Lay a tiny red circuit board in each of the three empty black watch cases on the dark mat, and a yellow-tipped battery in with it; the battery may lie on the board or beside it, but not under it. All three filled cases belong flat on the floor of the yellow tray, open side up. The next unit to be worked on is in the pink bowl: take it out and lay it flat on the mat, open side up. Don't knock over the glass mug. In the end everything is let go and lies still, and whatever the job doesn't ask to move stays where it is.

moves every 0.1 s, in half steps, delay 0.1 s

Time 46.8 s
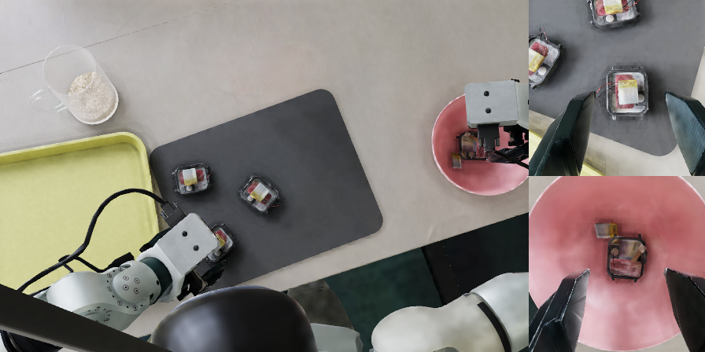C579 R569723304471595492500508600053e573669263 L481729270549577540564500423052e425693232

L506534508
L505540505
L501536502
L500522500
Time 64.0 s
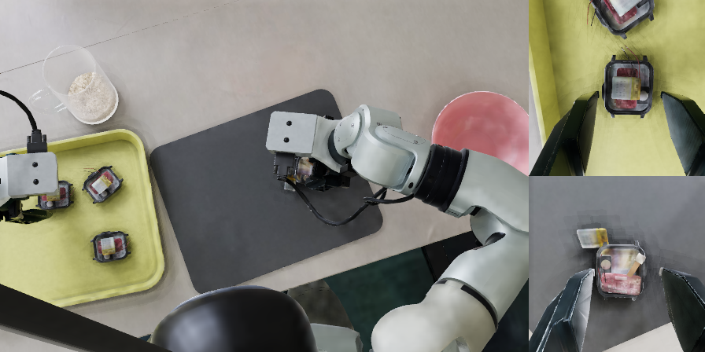C579 R515731297470595500517506598046e563679272 L428732287539592503511499401047e423675244

R512424493516502539536 L493422504504502484536
R499418496518498545536 L489416504504502482536
R492440498515496532524 L493442503503502486523
R487464501508496518506 L499472504504502491506
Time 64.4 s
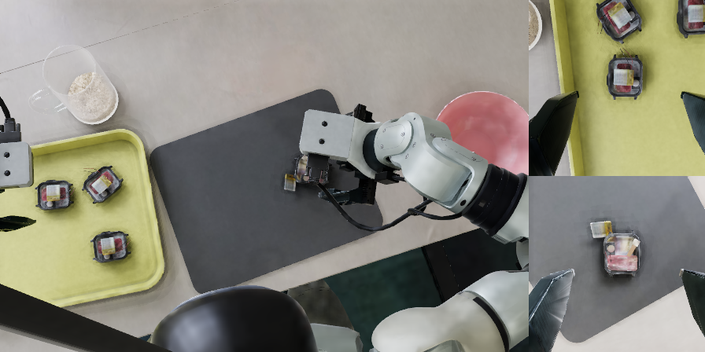C579 R518720296453588507518502598078e571675264 L426720287545589503511498401079e422671243

R490486500503498507500 L503492503
L505496503
L505498503
R501502496 L505498503
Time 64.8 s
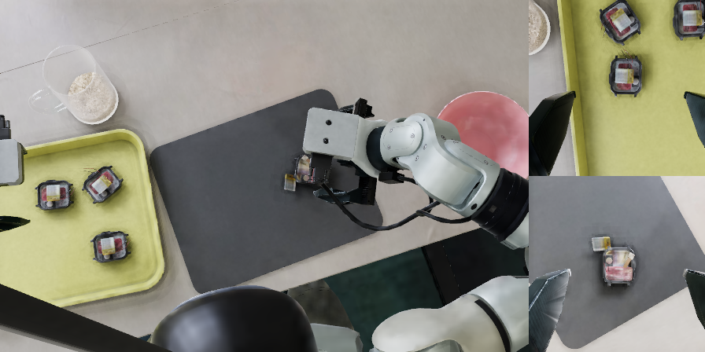C579 R517717296448585509517500599081e573674263 L426718287547588504510499401082e422670243

L504498501
L504498501
hold
hold
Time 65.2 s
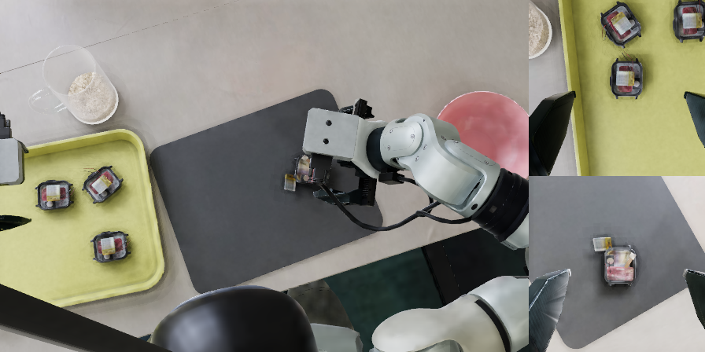C579 R516717296448585509517500599081e573674263 L426717288548588504510500401082e422670244

hold
hold
hold
hold
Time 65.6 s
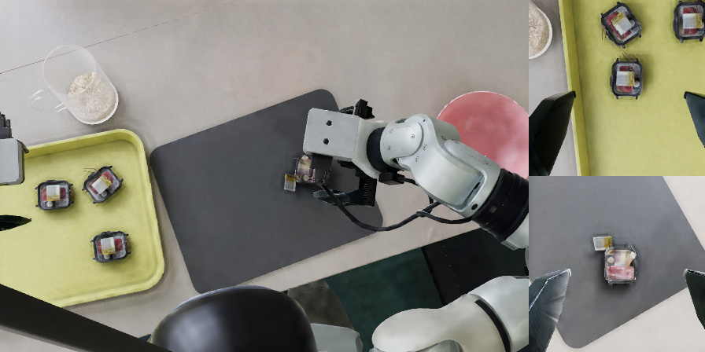C579 R517717296448585509517501599081e573674263 L426717288548588504510500401082e422670244

hold
hold
hold
hold
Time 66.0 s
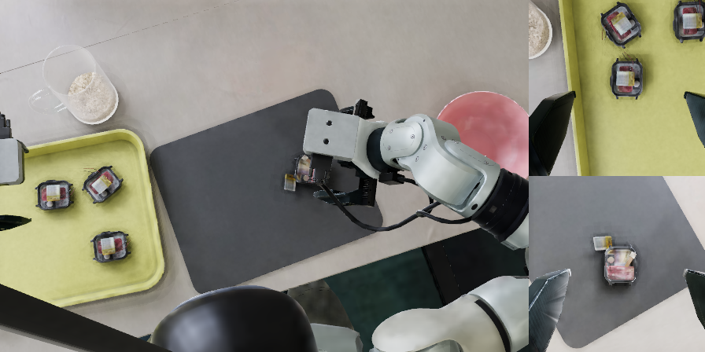C579 R517717296448585509517501599081e573674263 L426717288548588504510500401082e422670244

hold
hold
hold
hold
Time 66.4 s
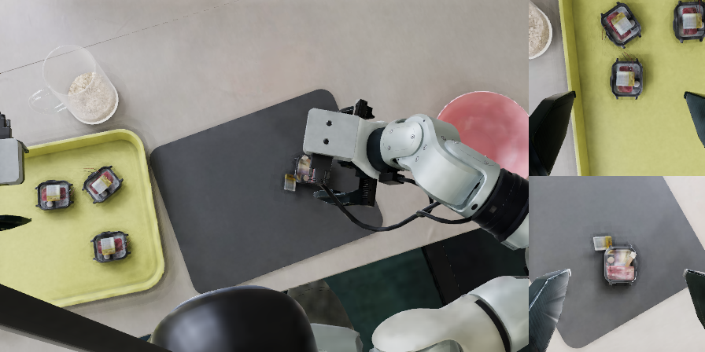C579 R517717296448585509517501599081e573674263 L426717288548588504510500400082e422670244

done
